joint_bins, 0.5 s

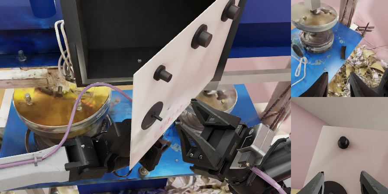R joints 99 44 55 39 21 -42, 27 -97 611, 26 65 72, 80 -56 22, 41. L joints -72 81 69 -16 -15 -16, 180 -94 306, 52 -73 -44, -77 -62 13, 25. Camera -248 2 970, 66 -6 -75, -5 -100 5

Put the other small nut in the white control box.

128 128 128 128 128 128 120 130 154 118 153 131 121 75
